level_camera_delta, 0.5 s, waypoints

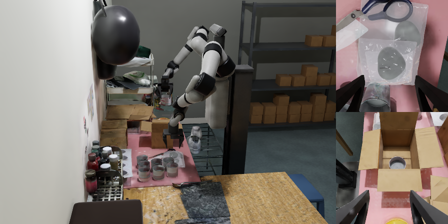R -16 656 2071, 2 64 -77, -100 0 -2, 50. L 28 808 1672, 0 100 5, 100 0 4, 65. Camera 897, 0 34 94, 100 0 0

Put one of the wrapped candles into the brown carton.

R500500500500500500499 L502519497499501500499
